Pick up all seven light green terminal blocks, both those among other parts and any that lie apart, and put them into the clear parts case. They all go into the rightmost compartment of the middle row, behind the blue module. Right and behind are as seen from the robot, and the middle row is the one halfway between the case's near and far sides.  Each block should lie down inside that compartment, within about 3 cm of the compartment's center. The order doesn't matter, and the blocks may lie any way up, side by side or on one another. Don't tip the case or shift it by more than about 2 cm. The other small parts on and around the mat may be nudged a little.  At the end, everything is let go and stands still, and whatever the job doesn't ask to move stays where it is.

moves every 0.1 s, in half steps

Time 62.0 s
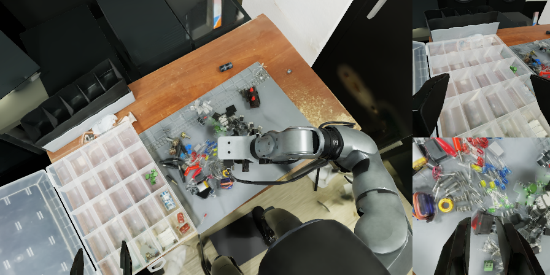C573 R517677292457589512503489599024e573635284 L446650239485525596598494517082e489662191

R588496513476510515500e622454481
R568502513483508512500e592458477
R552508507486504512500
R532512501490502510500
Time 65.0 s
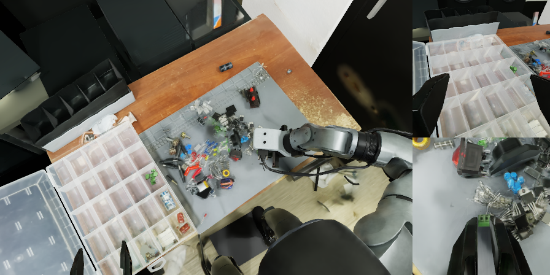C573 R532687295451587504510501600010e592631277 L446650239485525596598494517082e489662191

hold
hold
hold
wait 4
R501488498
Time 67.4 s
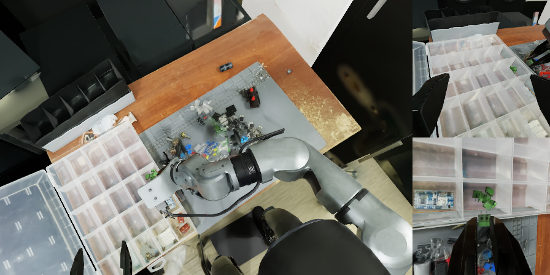C573 R468673275449586506449464578010e533623275 L446650239485525596598494517082e489662191

R437516508508498503500
R458528506
R474530518506502502500
R484526515
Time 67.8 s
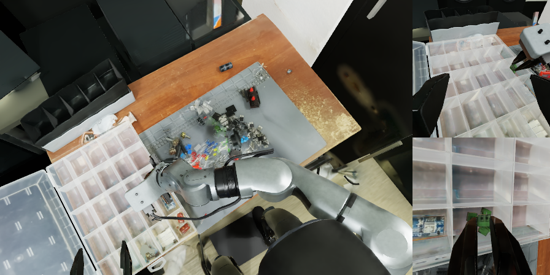C573 R461678274449586507448463577010e527625267 L446650239485525596598494517082e489662191

R489522512
R494510511503500502508
R497502510503500502508
R498496506503498502505
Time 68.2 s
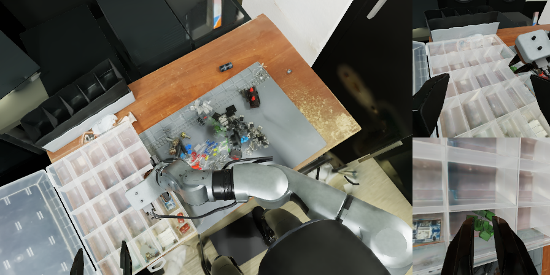C573 R461681275449586507449463578017e526626264 L446650239485525596598494517082e489662191

R496496505
R496496505
R496496505
R498496503
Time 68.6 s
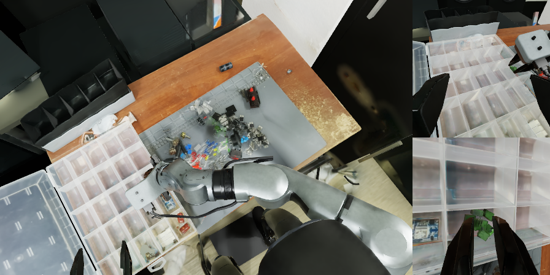C573 R460681276448585508449462577017e526626264 L446650239485525596598494517082e489662191

R497496500
R499496502
R499496504
R499498502
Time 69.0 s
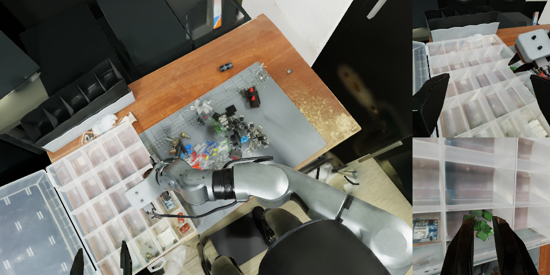C573 R460680276448585508449461577017e526626264 L446650239485525596598494517082e489662191

hold
hold
hold
hold
R504488498
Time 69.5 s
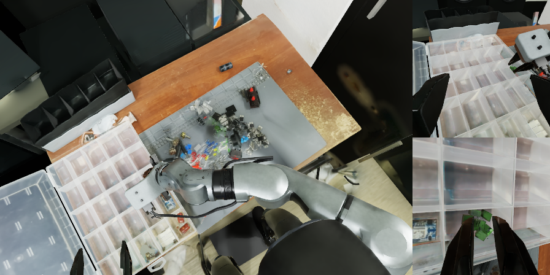C573 R460680276448585509449461577017e526626264 L446650239485525596598494517082e489662191

R507474498
R520454497500500500540
R526440495497502500540
R557440500496500499540
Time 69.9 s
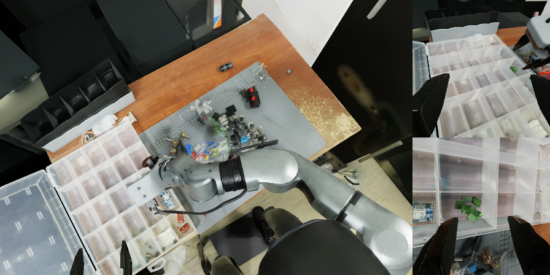C573 R464672278448585511449459576056e531622272 L446650239485525596598494517082e489662191

R579448502496500499532
R589458502494496501520
R586466499494496501507
R569472494494496501500
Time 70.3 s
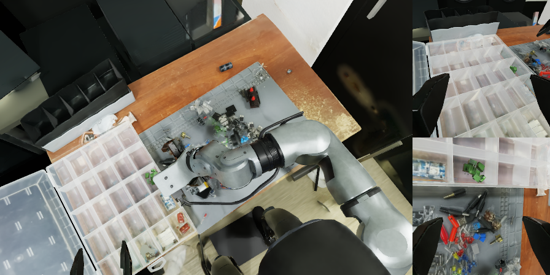C573 R480665282449585511449460576081e543619283 L446650239485525596598494517082e489662191

R556474495
R539480494
R530484497e532506511
R515490496e518510506
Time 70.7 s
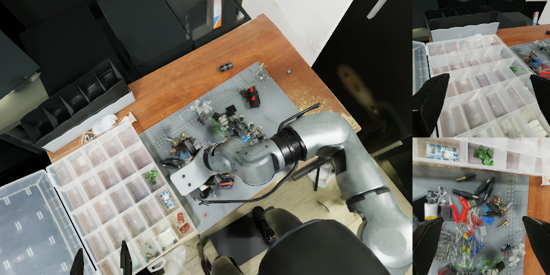C573 R487663282450586508448462576081e550618286 L446650239485525596598494517082e489662191

R503490500
R496492502
R498494503
R496494502
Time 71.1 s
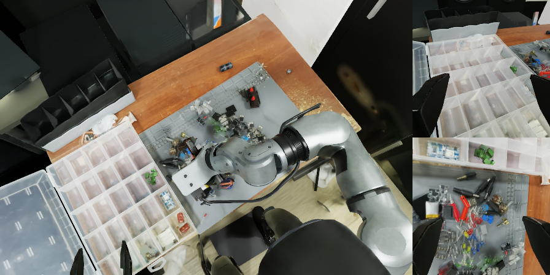C573 R488663282450586509448462576081e550618286 L446650239485525596598494517082e489662191

R497494500
R499496502
hold
hold
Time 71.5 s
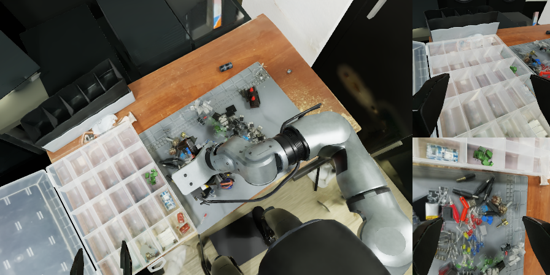C573 R487662282449586508449462577081e550619286 L446650239485525596598494517082e489662191

hold
hold
hold
hold
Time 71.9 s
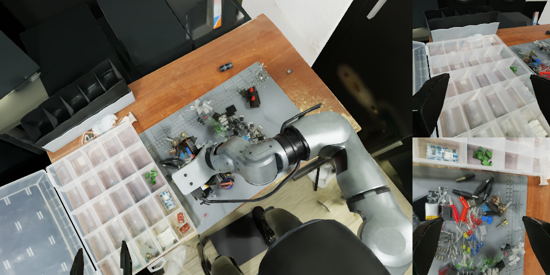C573 R487662282449585508449462577081e551619286 L446650239485525596598494517082e489662191

hold
hold
hold
hold
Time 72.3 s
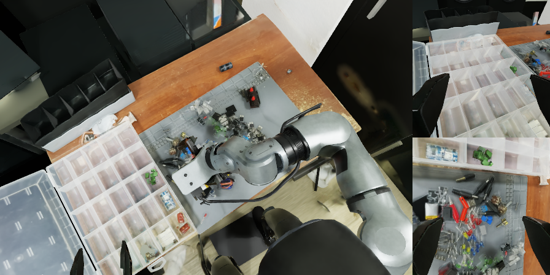C573 R487662282449585508449462577081e551619286 L446650239485525596598494517082e489662191

hold
hold
hold
hold
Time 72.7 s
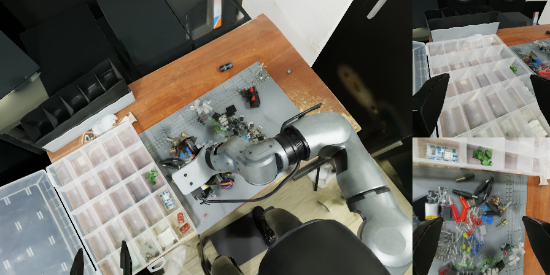C573 R487662282449585508449462577081e551619286 L446650239485525596598494517082e489662191

done
